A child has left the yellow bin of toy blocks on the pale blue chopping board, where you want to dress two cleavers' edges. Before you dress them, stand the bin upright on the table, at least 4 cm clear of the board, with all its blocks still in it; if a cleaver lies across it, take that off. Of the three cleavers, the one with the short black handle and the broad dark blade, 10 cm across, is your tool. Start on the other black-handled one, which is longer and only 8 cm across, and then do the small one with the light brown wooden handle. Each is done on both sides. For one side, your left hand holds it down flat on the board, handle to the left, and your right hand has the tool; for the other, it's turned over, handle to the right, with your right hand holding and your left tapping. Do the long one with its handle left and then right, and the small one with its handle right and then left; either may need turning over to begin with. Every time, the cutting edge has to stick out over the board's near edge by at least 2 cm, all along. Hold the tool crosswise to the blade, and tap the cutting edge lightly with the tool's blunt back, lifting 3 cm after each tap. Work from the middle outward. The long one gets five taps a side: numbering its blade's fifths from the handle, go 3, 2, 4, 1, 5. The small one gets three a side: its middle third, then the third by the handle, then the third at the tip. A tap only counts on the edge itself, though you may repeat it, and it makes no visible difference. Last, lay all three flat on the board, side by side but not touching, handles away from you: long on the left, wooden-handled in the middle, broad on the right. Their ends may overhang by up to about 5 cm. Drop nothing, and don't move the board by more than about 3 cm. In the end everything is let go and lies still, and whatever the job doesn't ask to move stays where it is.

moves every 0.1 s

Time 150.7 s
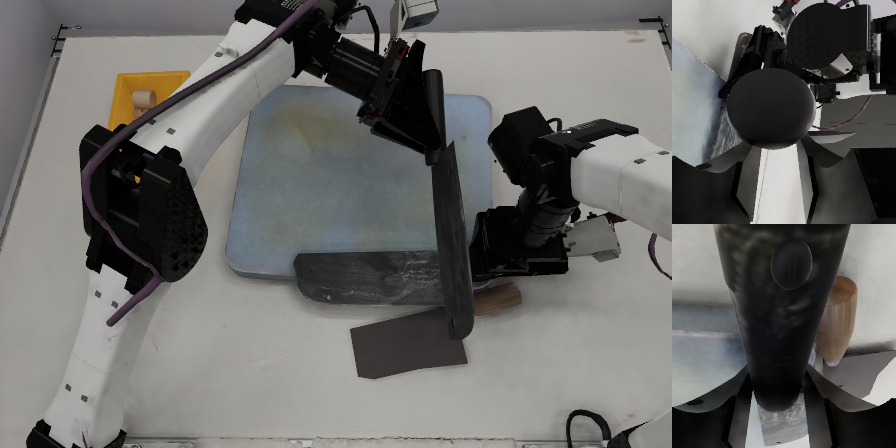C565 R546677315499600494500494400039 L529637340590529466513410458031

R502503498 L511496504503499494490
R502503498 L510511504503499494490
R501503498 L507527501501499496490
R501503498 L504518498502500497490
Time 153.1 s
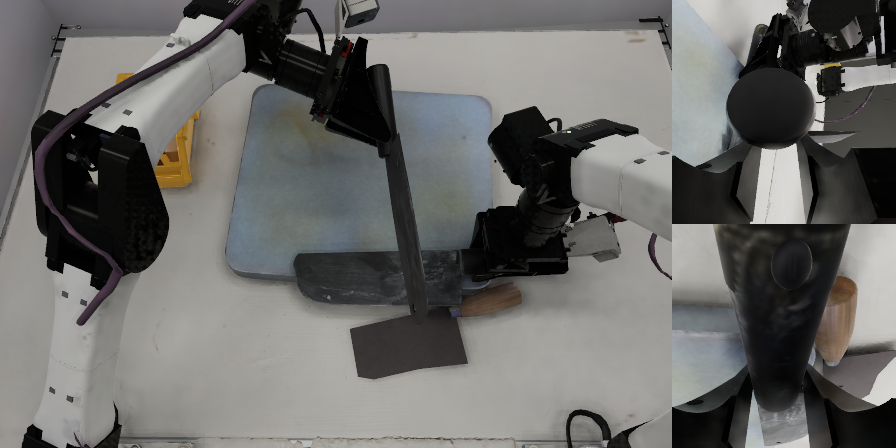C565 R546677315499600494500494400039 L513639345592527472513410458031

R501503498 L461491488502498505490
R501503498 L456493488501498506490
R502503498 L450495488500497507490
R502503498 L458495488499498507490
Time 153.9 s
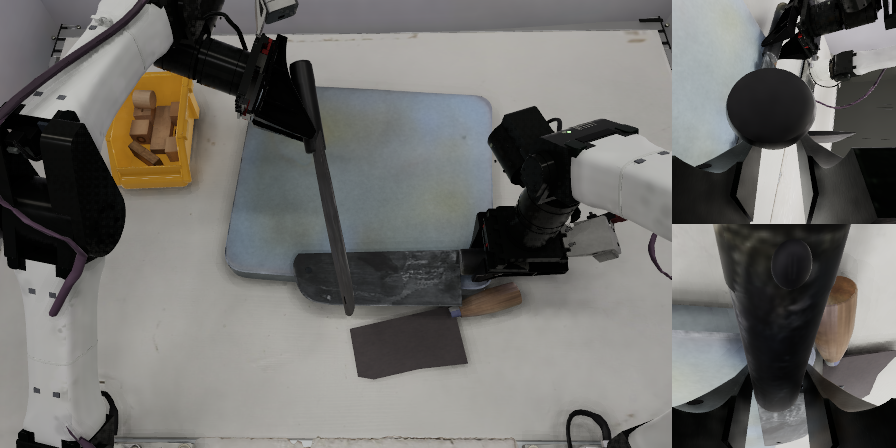C565 R546677315499600494500494400039 L489639347593531479519413455031

R501503498 L474502484497500507490
R501503498 L486512483496501506490
R502503498 L494521482495502506490
R502503498 L497527482495502505490
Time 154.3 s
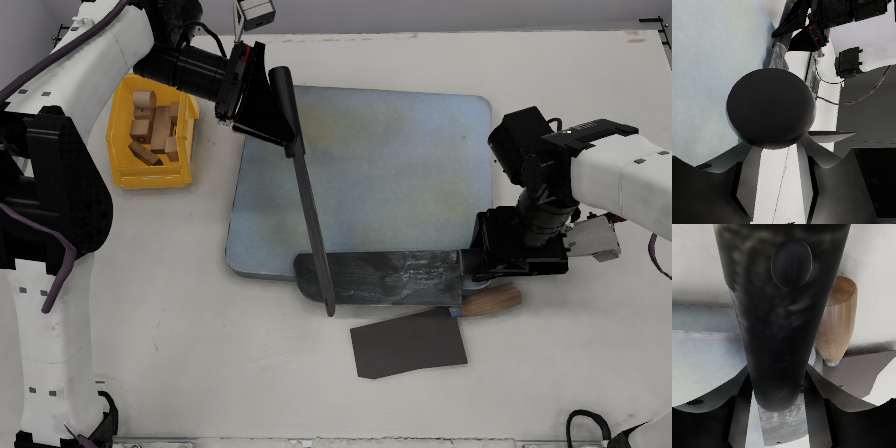C565 R546677315499600494500494400039 L484642347593532480520413456031

R502503498 L498527485497502505490
R501503498 L498527487499502505490
R501503498 L498525488499502504490
R501503498 L498524488499502504490
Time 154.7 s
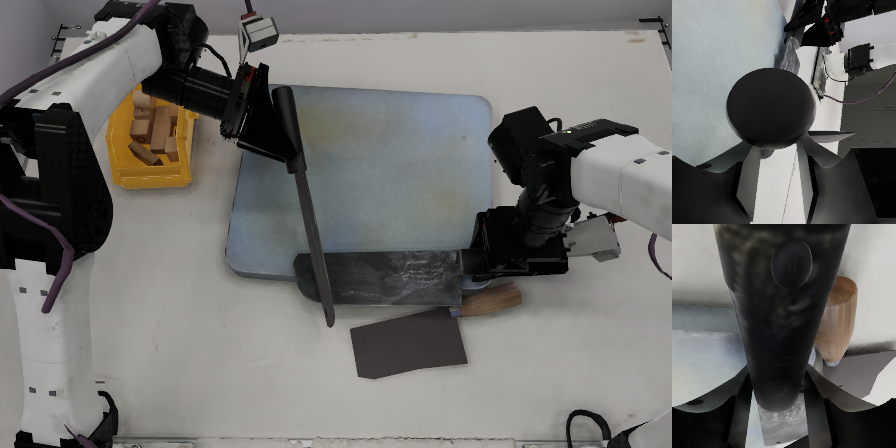C565 R546677315499600494500494400039 L484650346593532480521412457031

R502503498 L498524488498502504490
R502503498 L499525490500502504490
R502503498 L499521492501502504490
R502503498 L499518493502502504490
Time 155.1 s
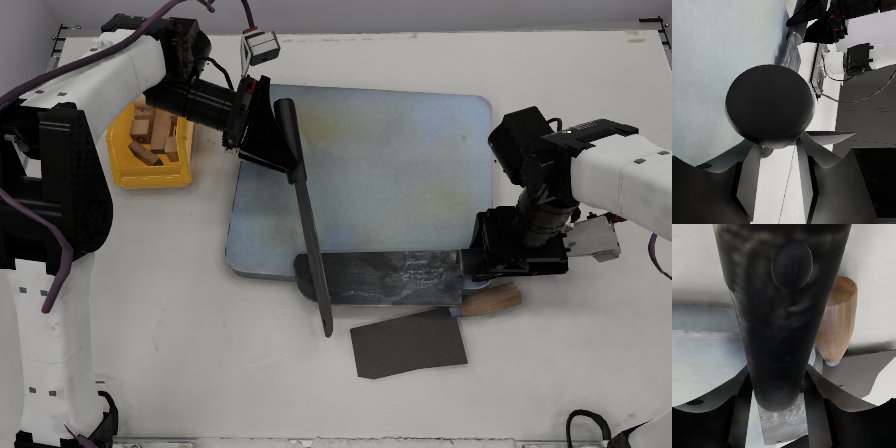C565 R546677315499600494500494400039 L484654344593531479521410461031

R501503498 L499492494503502504490
R501503498 L498468495503503504490
R501503498 L498451494504503505490
R502503498 L498437493503502504490
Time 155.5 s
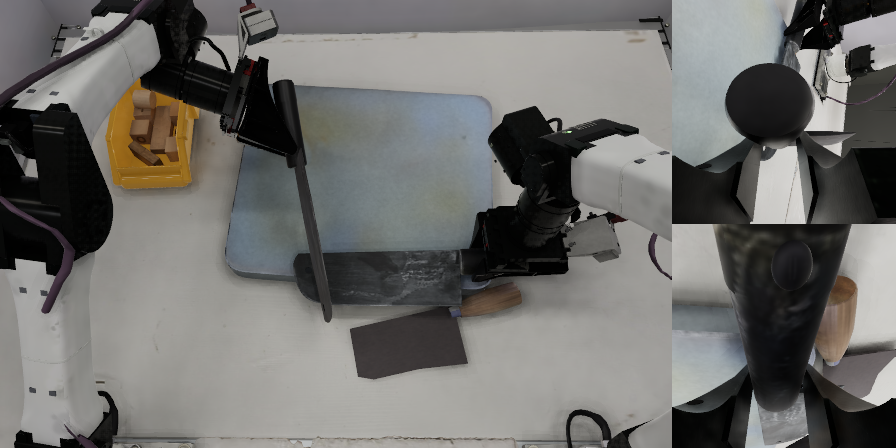C565 R546677315499600494500494400039 L484649348593532481520413454031

R502503498 L498456484496502505490
R502503498 L497474477490502506490
R502503498 L497488476490502506490
R502503498 L498494478491502505490
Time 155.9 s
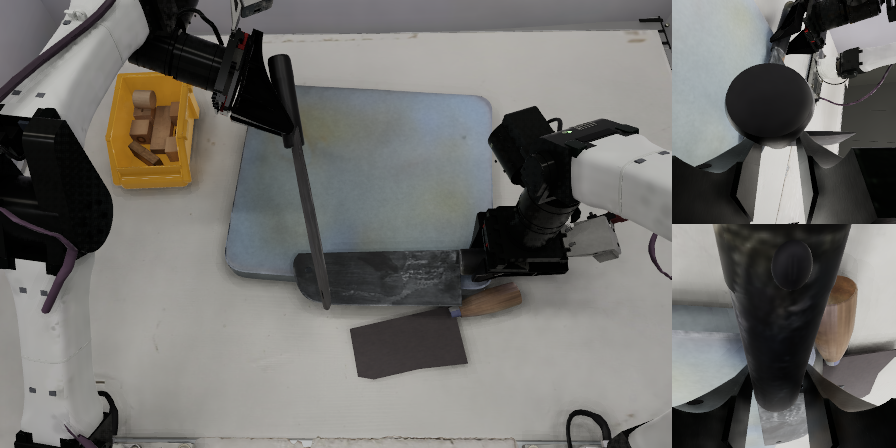C565 R546677315499600494500494400039 L484638348593532482520415452031

R502503498 L498497481492501505490
R501503498 L498498482493501505490
R501503498 L498497483493501505490
R501503498 L498496485494501504490
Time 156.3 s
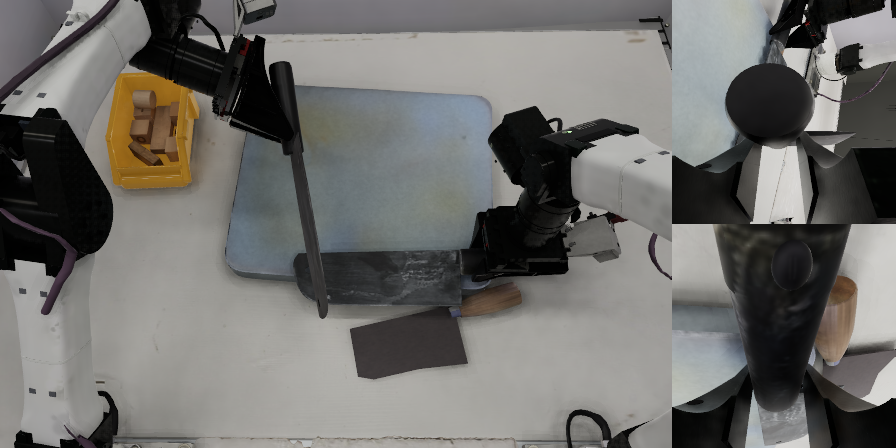C565 R546677315499600494500494400039 L484639346592534479522414455031

R502503498 L498494489496501502490
R502503498 L499495493
R502503498 L499498497
R502503498
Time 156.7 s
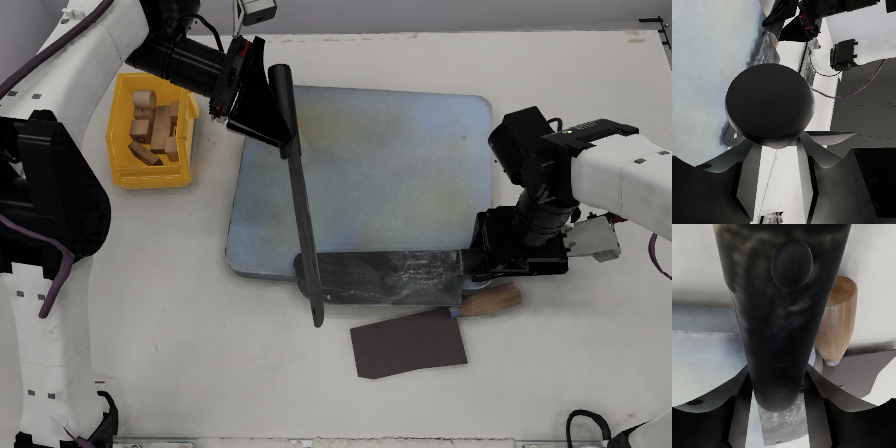C565 R546677315499600494500494400039 L484637343591535478523413457031

R501503498 L500502501
R501503498 L500503502
R501503498 L500503502
R502503498 L500503502
R502503498 L500502501
R502503498 L500502501
R501503498 L500502501
R502503498 L500502501
R502503498 L500502501
R502503498 L486501508500496500490
R501503498 L473499515500492500490
R501503498 L464498520500489500490
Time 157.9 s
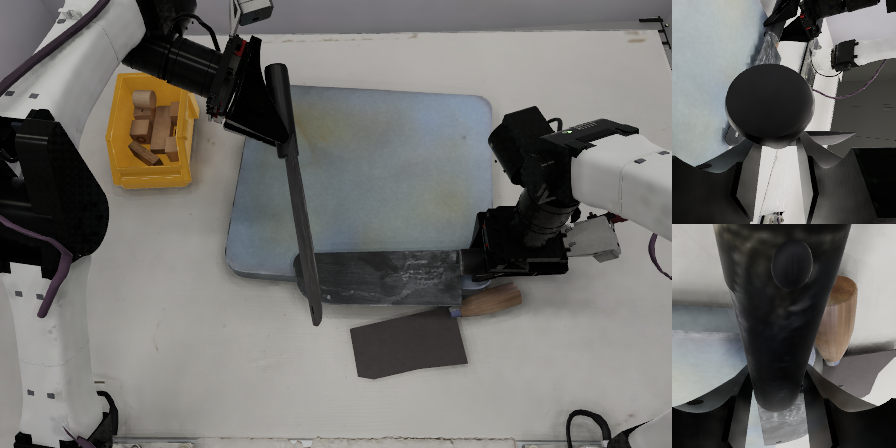C565 R546677315499600494500494400039 L481637345591535480524413457031

R502501498 L455497523500487500490
R502498498 L453496522500486500490
R502496499 L455495519500487500490
R501495499 L468495513500491500490
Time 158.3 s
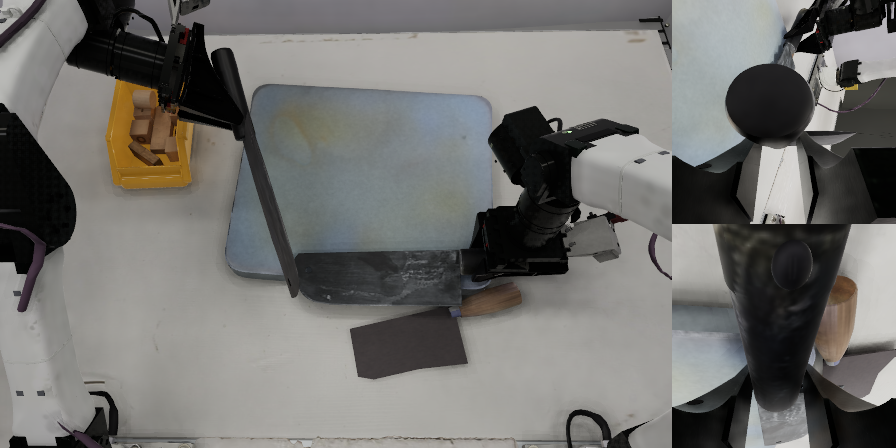C565 R546677315499600494500494400039 L466637352593535494530413462031

R501487499 L468494511500491500490
R501478499 L465493510500490500490
R501470499 L459492512500489500490
R501469499 L467492509500491500490
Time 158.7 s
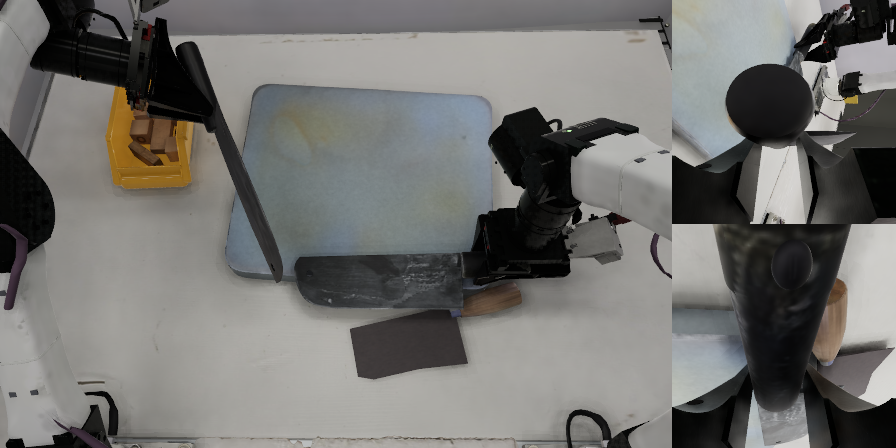C565 R546677313500600490500490400039 L456637355594535503534413465031

R500455503 L467492508500491500490
R498442509504500501490 L469493507501492500490
R497432512506500502490 L470493506501492500490
R497425511507500502490 L479493505501494500490
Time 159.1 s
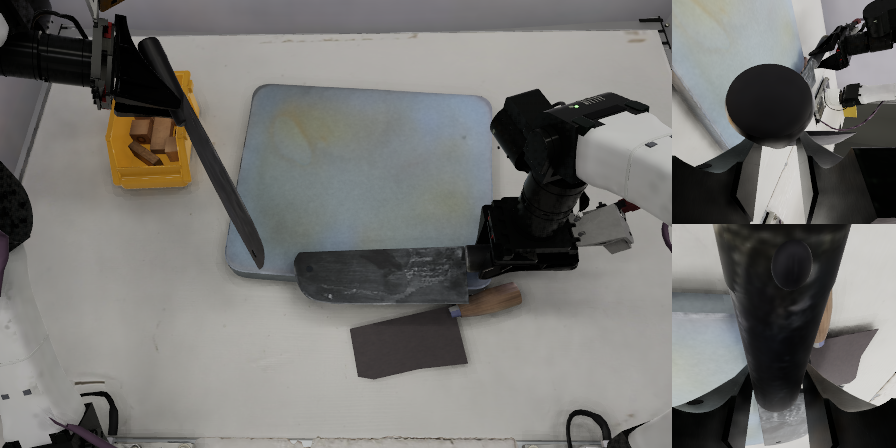C565 R546669314502599488500488401039 L446637357593535511537412469031

R498423505506500502490 L489493503501497500490
R500423499505500501490 L495493502
R505435498506494502490 L498493502
R510447499507488503490 L499493502
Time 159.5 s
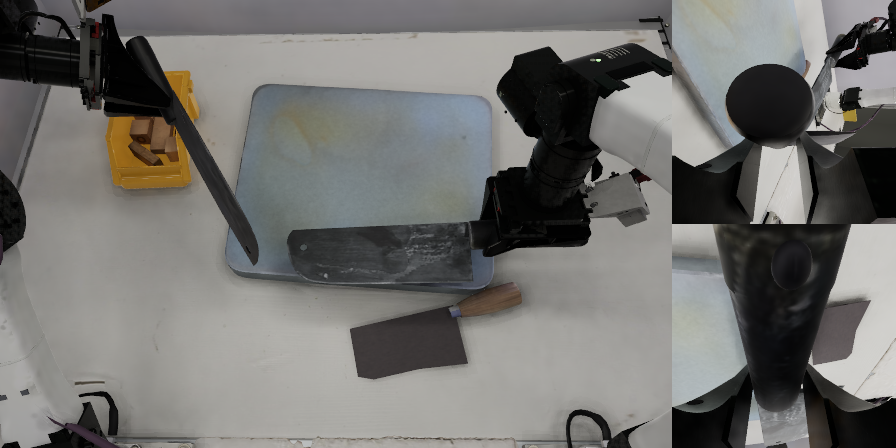C565 R545658317501599488502488401039 L444636358593535513538412470031

R521459502507481504490 L499494502
R529464509509477504490 L499496501
R536466517510474505490
R539469522511473505490
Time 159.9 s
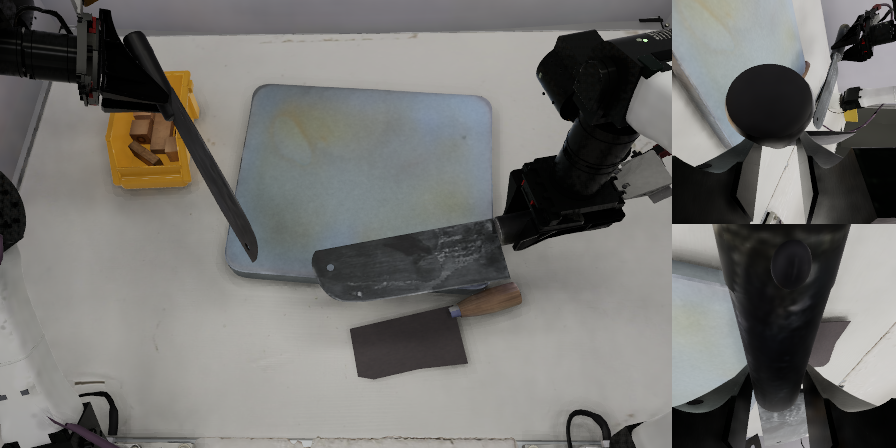C565 R554655318500599489520490403039 L444635358593535514538413469031

R529473519510477504490
R530477518509477503490
R531478519509477503490
R532476522510478503490
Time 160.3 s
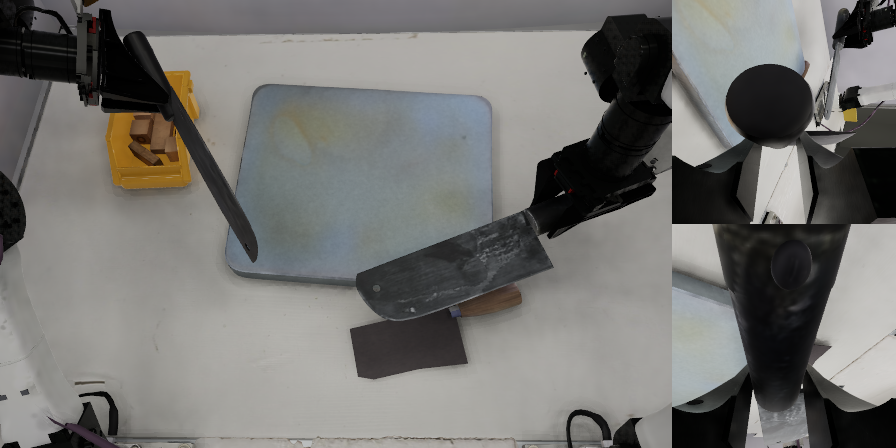C565 R564656322498599490539491408039 L444635358593535513538413469031

R537477525511479504490
R539477525511479504490
R537477524511479504490
R536478526511478504490
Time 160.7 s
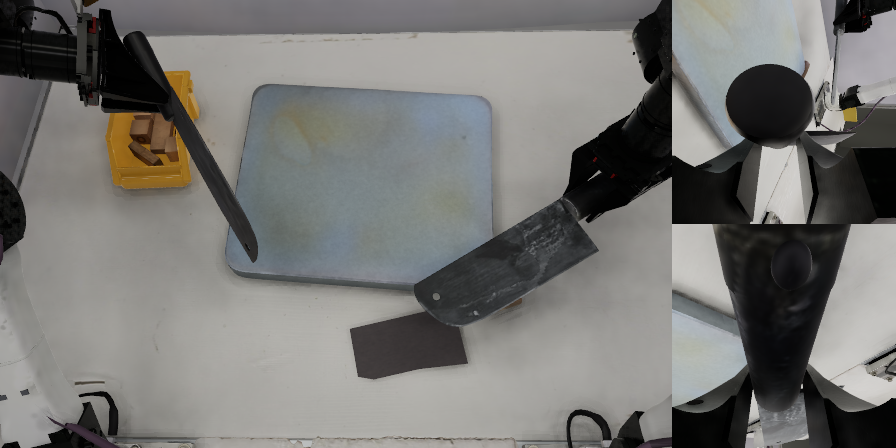C565 R576657327497600492552495415039 L444635358593535513538413469031

R537478525511477504490
R534477524511478503490
R535477523510477503490
R534476520510478503490
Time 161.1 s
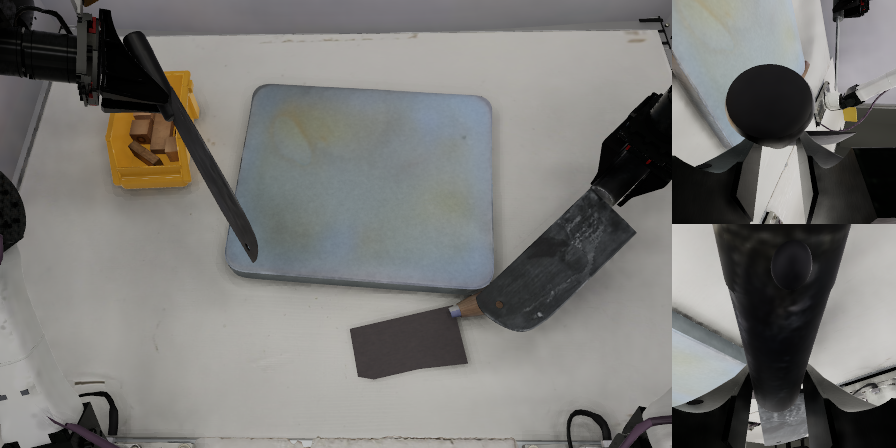C565 R589660335494600495569500427039 L444635358593535513538413469031

R530475518509479503490
R526474513508481503490
R520473509507482502490
R515472507507484502490
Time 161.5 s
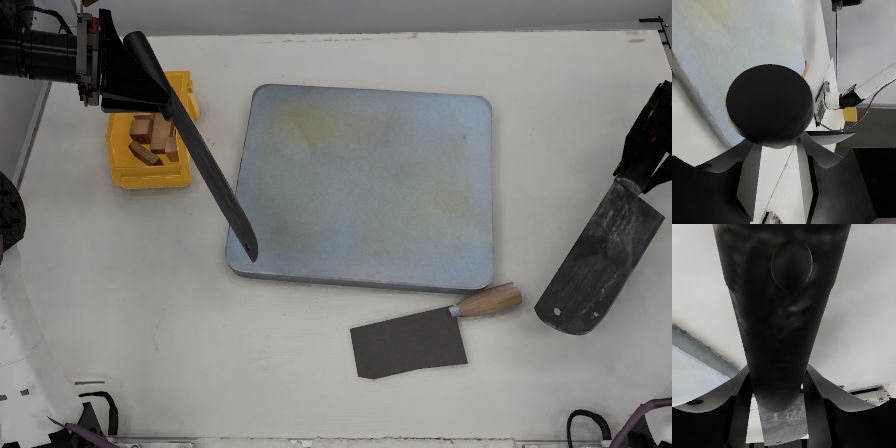C565 R598662339492600497580504440039 L444635358593535513538413469031

R511471505507486502490
R509470503507489502490
R508470503507490502490
R508470503507490501490
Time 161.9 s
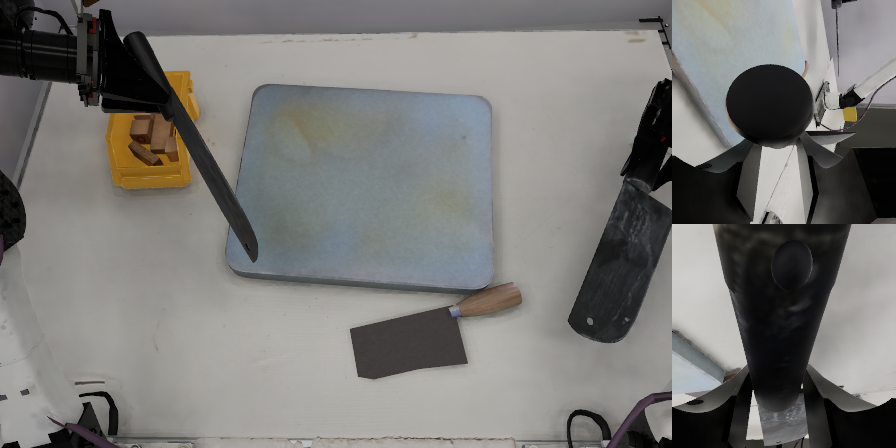C565 R601663340490599497586507450039 L444635358593535513538413469031

R508471504507489501490
R507471505507489501490
R507471505507490501490
R505470503507493501490
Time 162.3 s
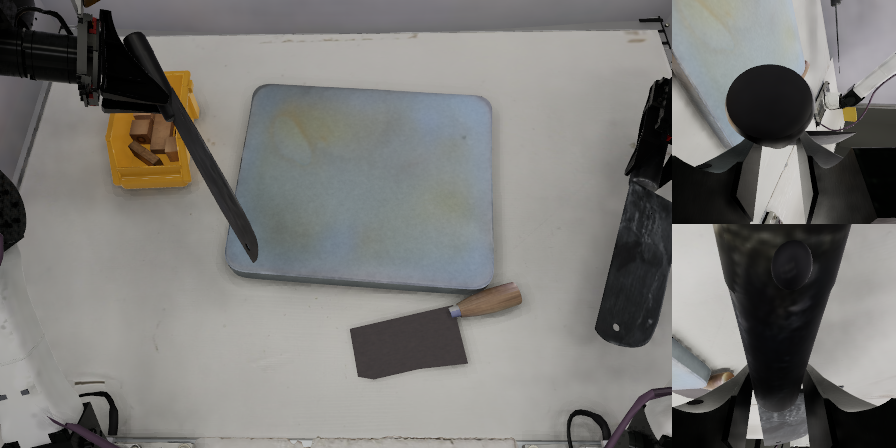C565 R603664341489599497591509459039 L444635358593535513538413469031

R503468501506496501490
R501467500506498500490
R500467501506500500490
R500467501506500500490
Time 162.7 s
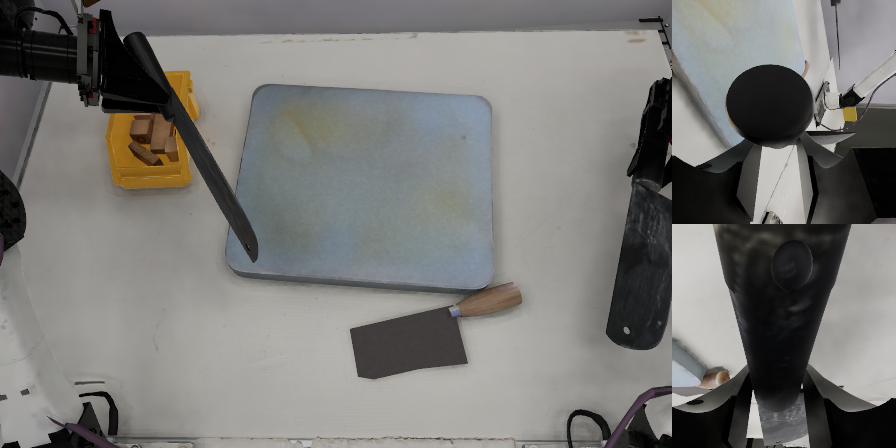C565 R604664341488599497592510462039 L444635358593535513538413469031

R500467501506501500490
R500469501506501500490
R500474501505501499490
R499479500504500499490
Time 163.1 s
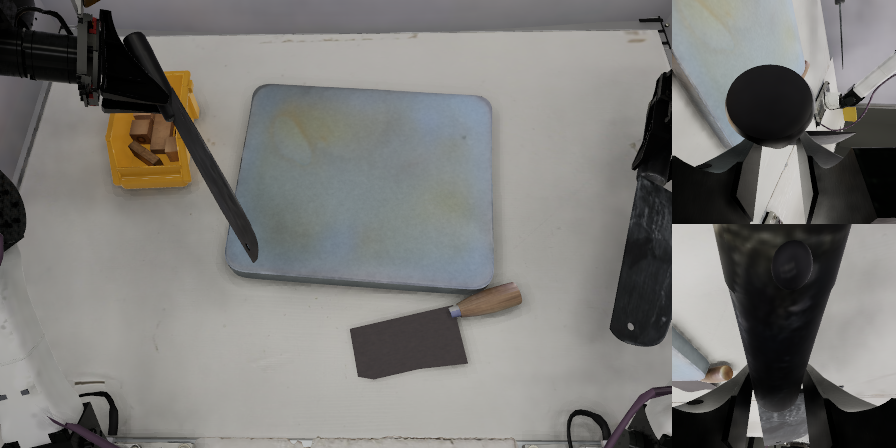C565 R604660341487599498592511461039 L444635358593535513538413469031

R499482500504500499490
R499487501504500499490
R500494502
R500501503
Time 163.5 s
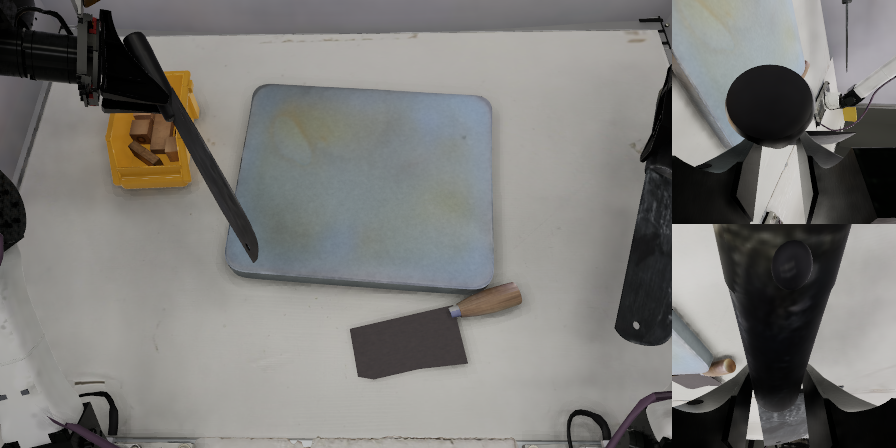C565 R604654341488599502592512462039 L444635358593535513538413469031

R500506502
R501507502
R501507502
R501507502
R501507502
R500507502
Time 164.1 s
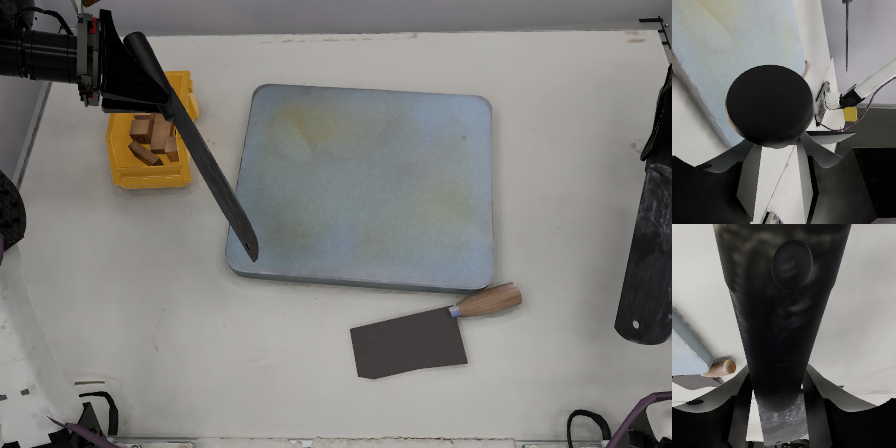C565 R604654341488599503592512462039 L444635358593535513538413469031

R500507501
R500506500
R500506499
R499506498
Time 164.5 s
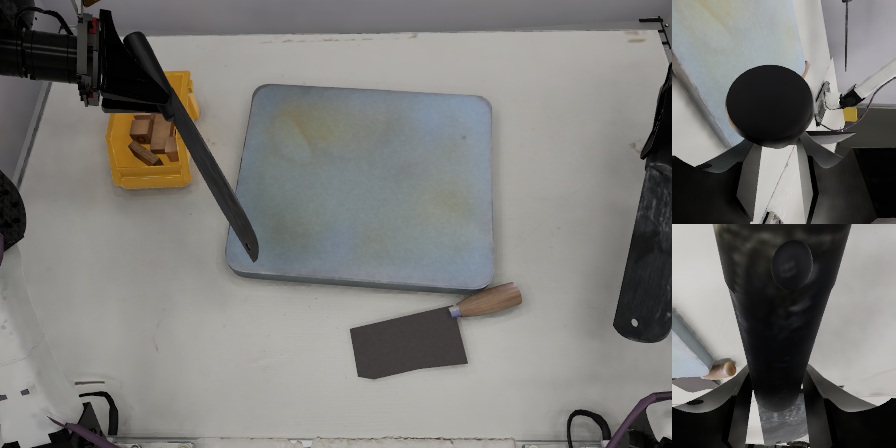C565 R604654342489599504592512462039 L444635358593535513538413469031

R499506498
R500521498
R501534499
R502546500498500499490
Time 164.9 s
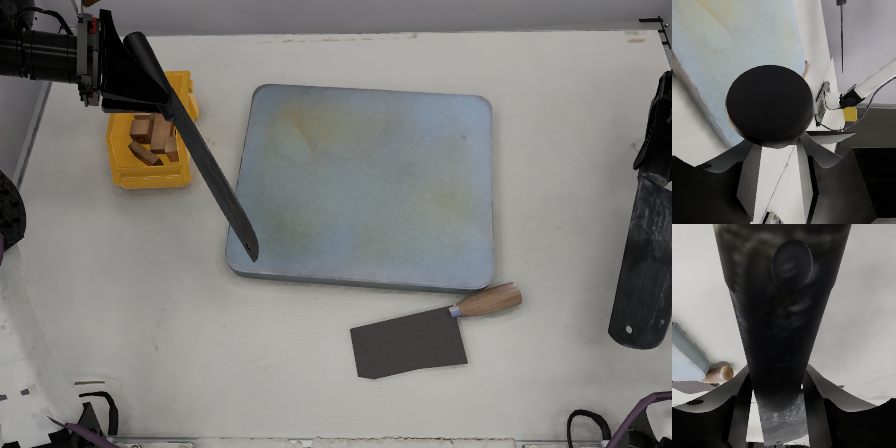C565 R603661340488599500592512462039 L444635358593535513538413469031

R504535503
R507531508503500497490
R509530509504500497490
R509531506503500497490
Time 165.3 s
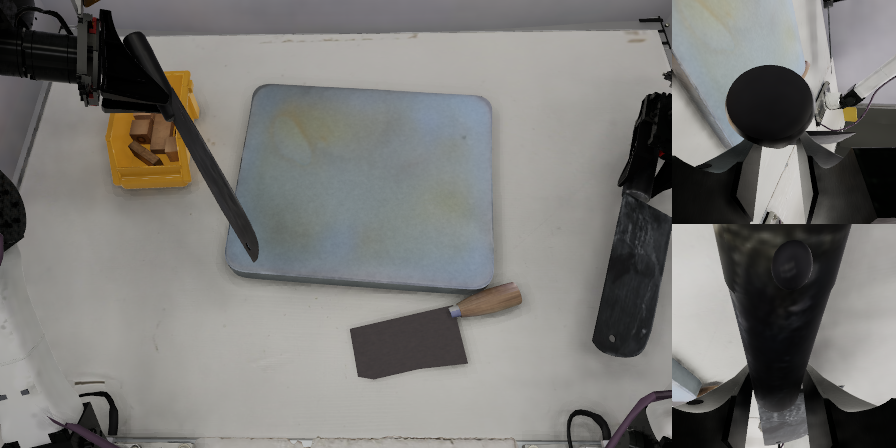C565 R603672341488599501592512462039 L444635358593535513538413469031

R510532504501500497490
R511530503500500497490
R511528503501500496490
R510523502501500496490
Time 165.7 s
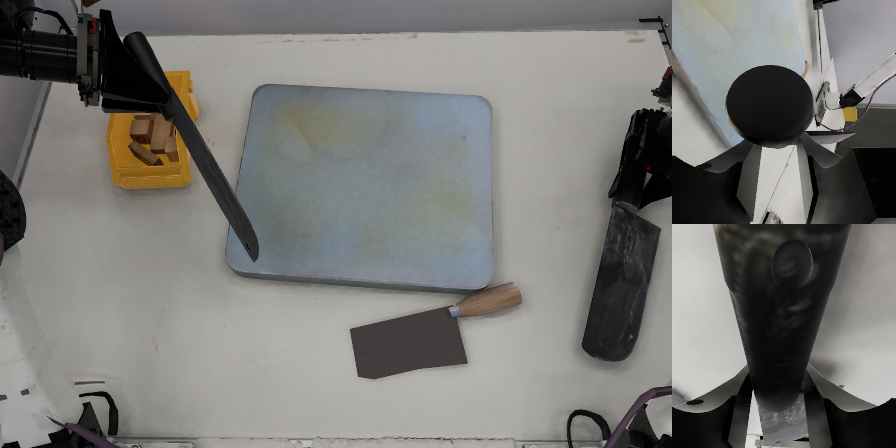C565 R604681341488599501592511461039 L444635358593535513538413469031

R509519501500500496490
R508515501500500497490
R508515501500500497490
R507511499
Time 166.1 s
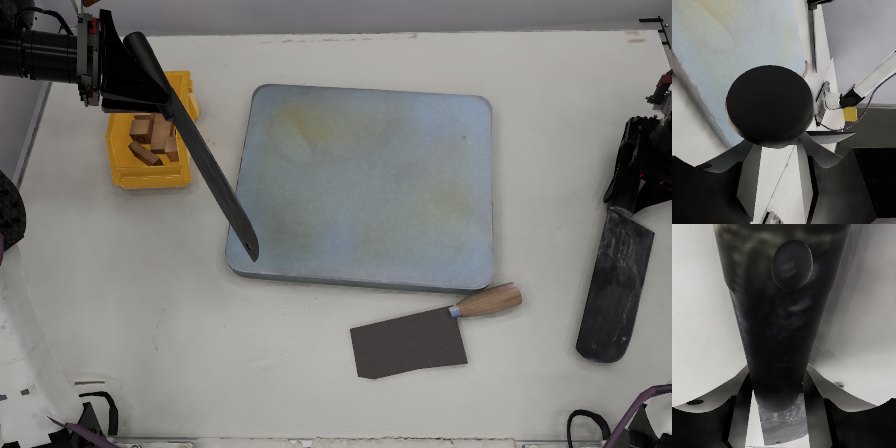C565 R605685342489599502592511461039 L444635358593535513538413469031

R506506498
R506506497499500497524
R506506497499500497524
R506506497499500497523
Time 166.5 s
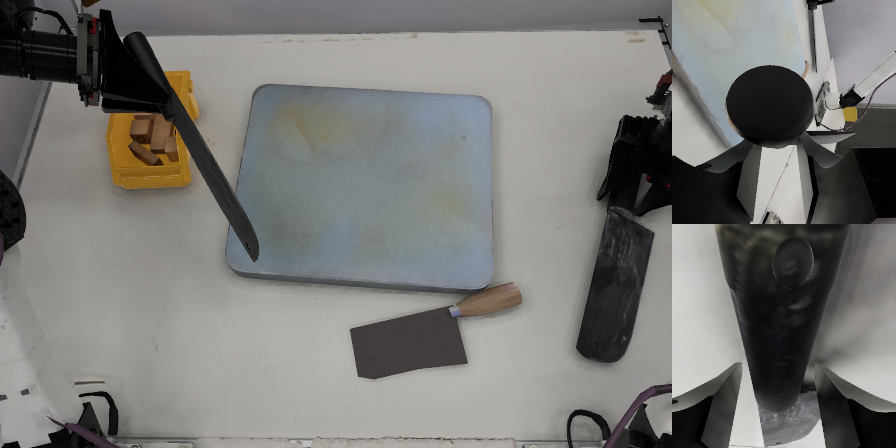C565 R605685342489599502592511461060 L444635358593535513538413469031

R506506497
R506505497
R505504498
R504502500
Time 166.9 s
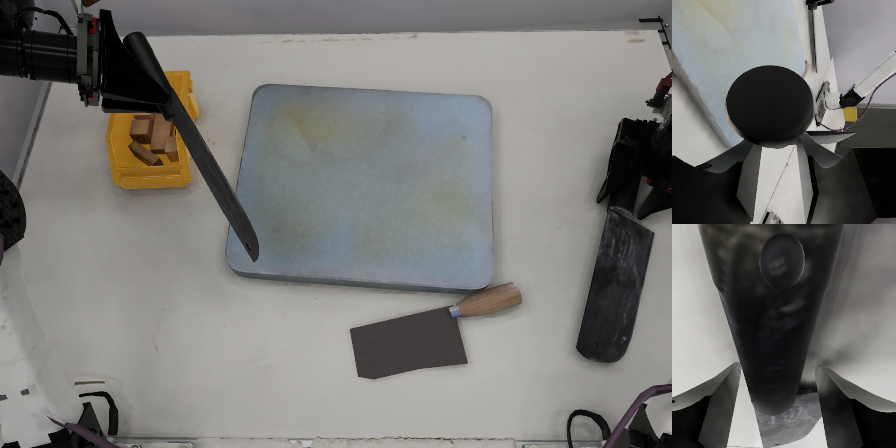C565 R605686341489599501592511461061 L444635358593535513538413469031

R504489500
R505476500
R504457500
R504439502
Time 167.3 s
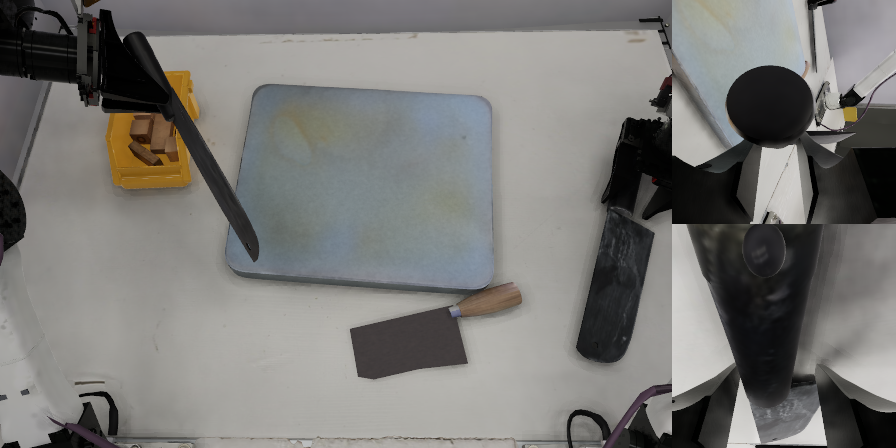C565 R606685340490600499592509461061 L444635358593535513538413469031

R497435500501505500488
R490440493501509500488
R477452480498516501492
R467462474497521501500
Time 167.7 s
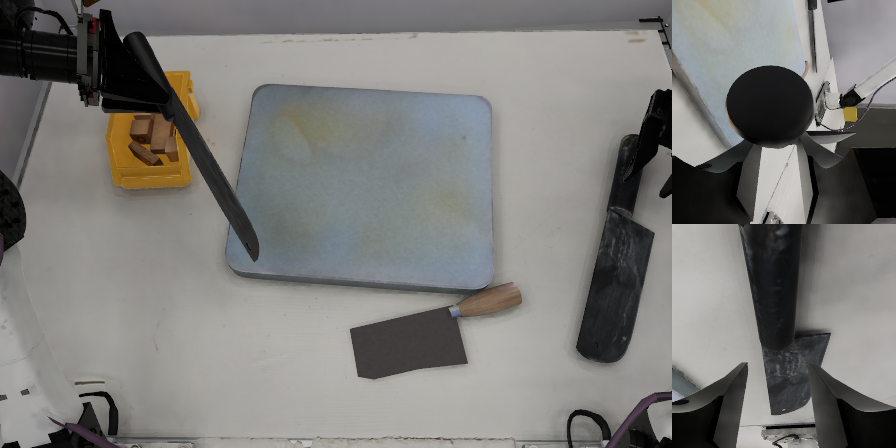C565 R607670341492600503590509457050 L444635358593535513538413469031

R468474476497518502500
R464480475497518502500
R461484478498518501500
R460486477498518501500
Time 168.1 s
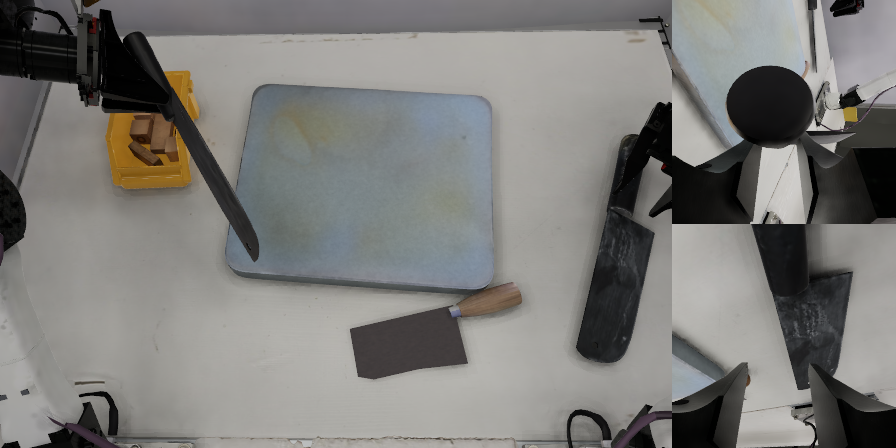C565 R596664331491600499580506441050 L444635358593535513538413469031

R459486479500519500500
R460487481502519500500
R462490481501519500500
R461492481501519500500
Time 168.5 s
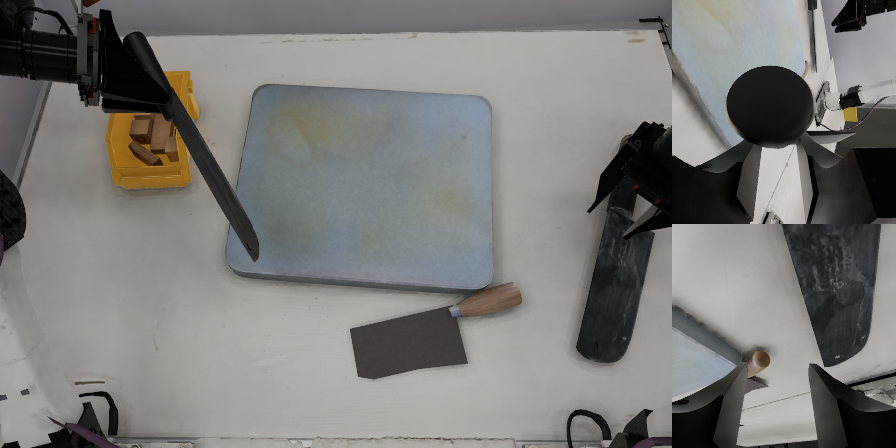C565 R585661323492600500571505430050 L444635358593535513538413469031

R461495482501519500500
R462497481500518500500
R462499480500520500500
R462501481501521500500
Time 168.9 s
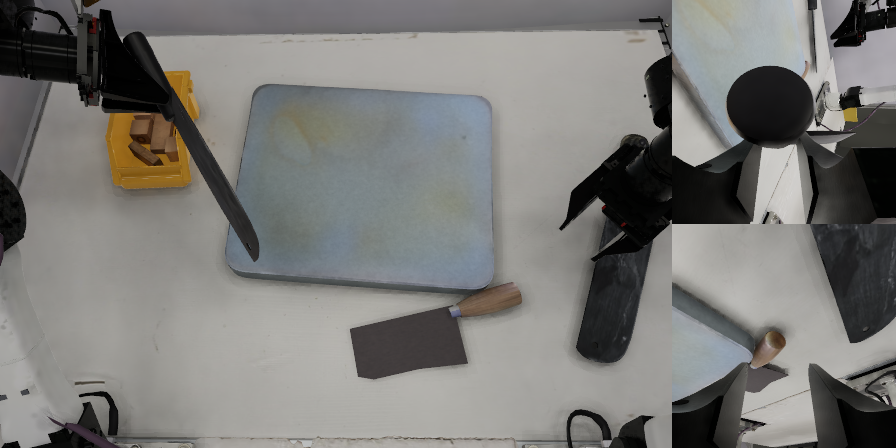C565 R575661316493600500562505422050 L444635358593535513538413469031

R464504481500521500500
R465507483500521500500
R470509487500521500500
R474511489500520500500
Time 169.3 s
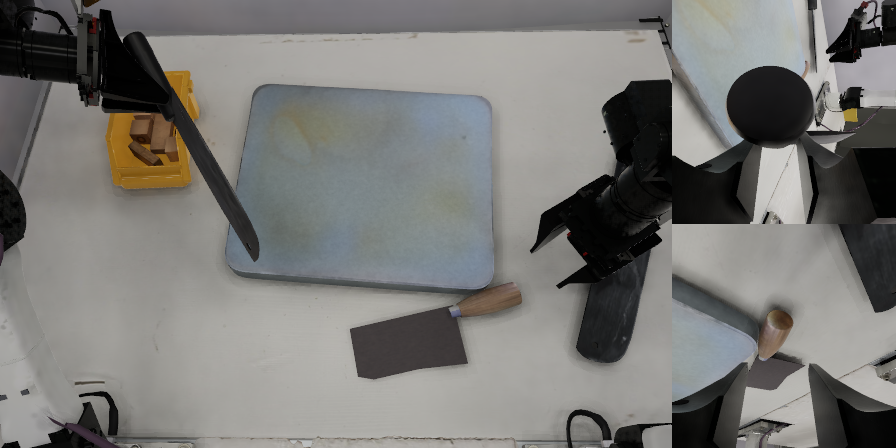C565 R564664308493600500548503412050 L444635358593535513538413469031

R480507493500517500500
R485508497501515500500
R489509500501513500500
R491510499500512500500
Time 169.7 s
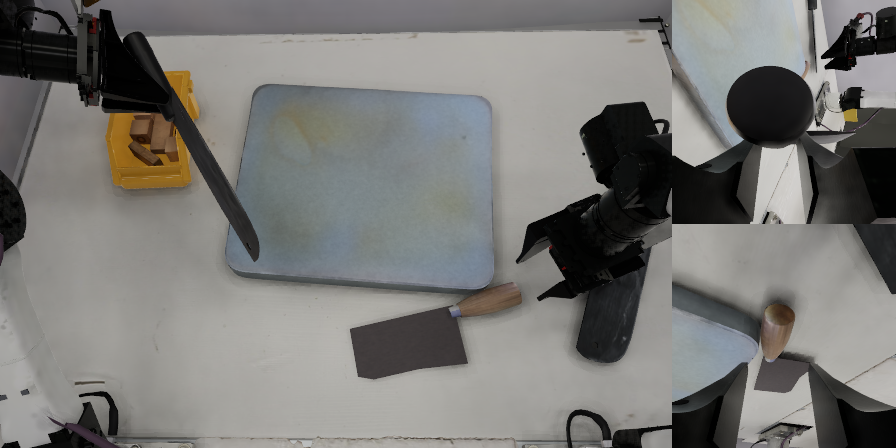C565 R560667306493600501537503407050 L444635358593535513538413469031

R492509500500510500500
R493507500500508499500
R493507500500507499500
R493507499500507499500
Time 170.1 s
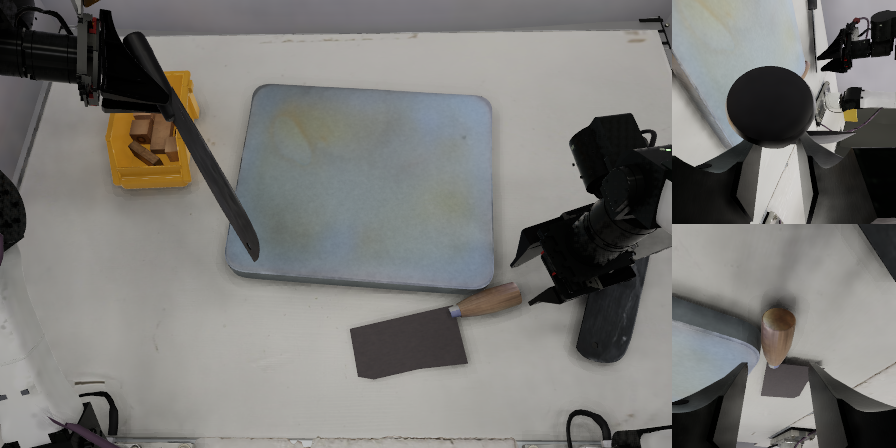C565 R559670306494600501531503405050 L444635358593535513538413469031

R494507499500507500500
R495504499500506500500
R496501500500504500500
R496499501
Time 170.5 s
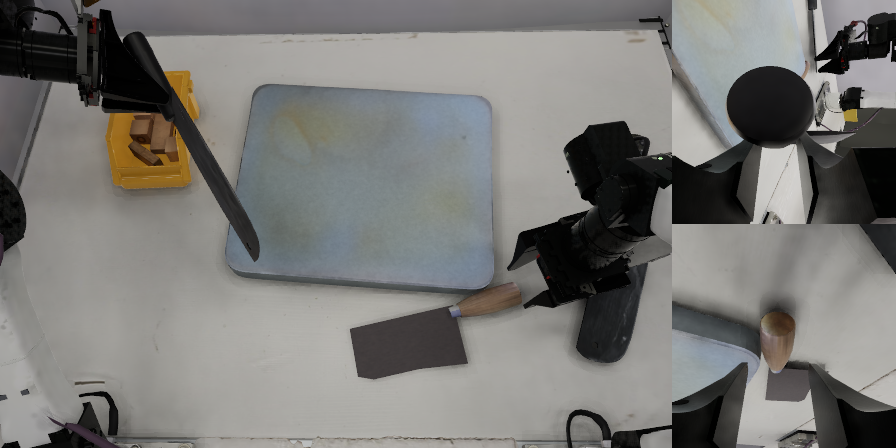C565 R558672306494600501527503404050 L444635358593535513538413469031

R496498500
R497498499
R497498499
R498499499
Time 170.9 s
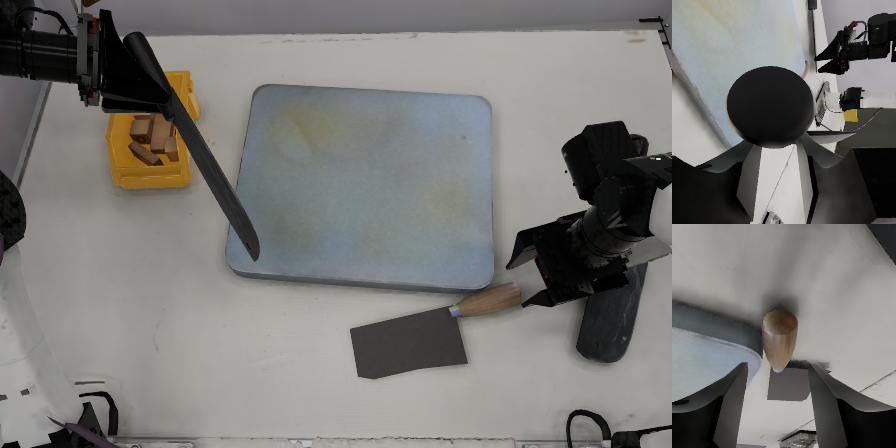C565 R557672306494600501527503404050 L444635358593535513538413469031

R499499499
hold
hold
hold
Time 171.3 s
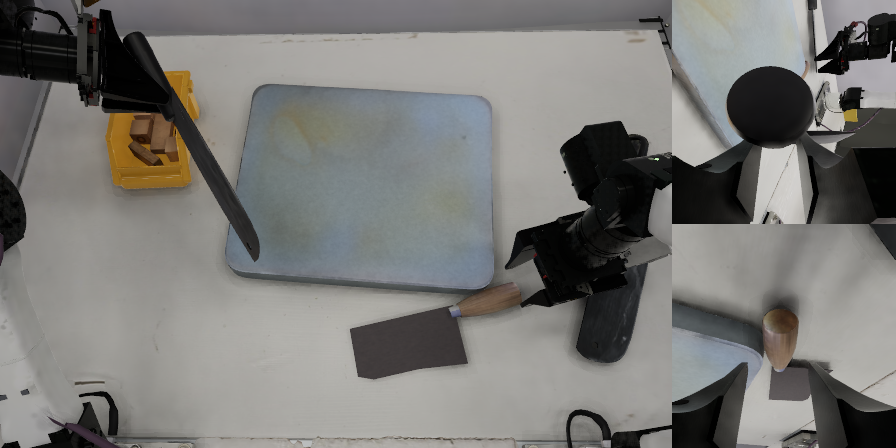C565 R557672306494600501526503403050 L444635358593535513538413469031

R500506500
R500513500
R500520500
R500526500
R500522501
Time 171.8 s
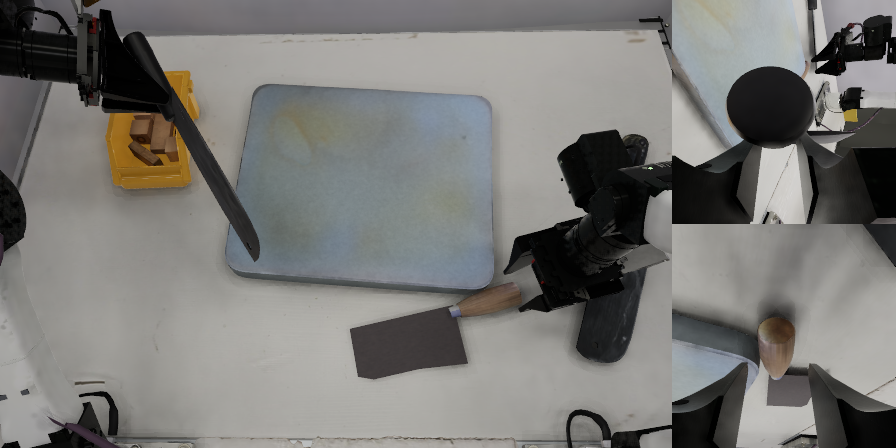C565 R557676305494600501526503403050 L444635358593535513538413469031

R499521502
R499519503
R499520502
R500518501
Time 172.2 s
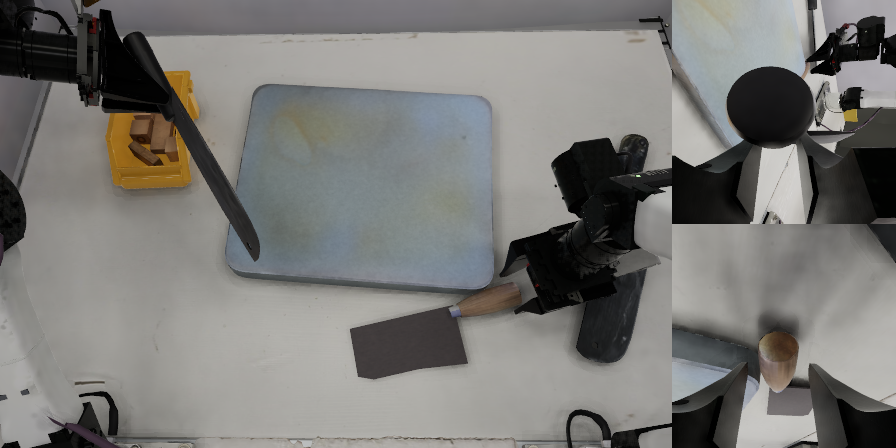C565 R557680306494600502526503403050 L444635358593535513538413469031

R500516500
R500515500
R500516500
R500515499
